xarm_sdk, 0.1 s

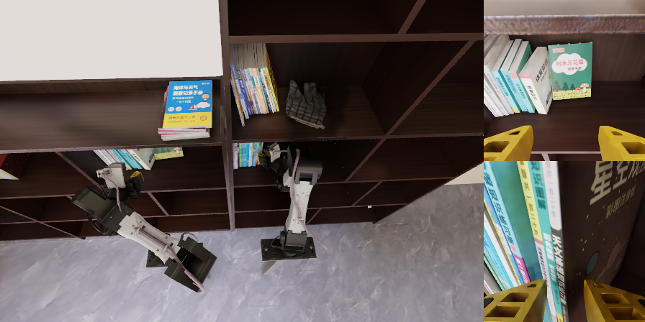R 443 -165 127, 80 55 -22, 56 -83 -2, 25. L 233 346 347, 94 0 -35, 0 -100 1, 45. Camera -159 -23 1056, 52 -3 -86, -5 -100 1
right.set_servo_cartesian([443.1, -164.8, 127.0, -174.2, -77.0, 28.5])
right.set_gripper_position(227)
left.set_servo_cartesian([233.0, 345.7, 346.6, 179.1, -69.7, 0.7])
left.set_gripper_position(406)

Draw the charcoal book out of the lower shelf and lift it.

right.set_servo_cartesian([449.6, -176.5, 129.2, -177.2, -77.3, 29.9])
right.set_gripper_position(216)
left.set_servo_cartesian([233.1, 345.5, 346.6, 179.0, -69.7, 0.7])
left.set_gripper_position(397)
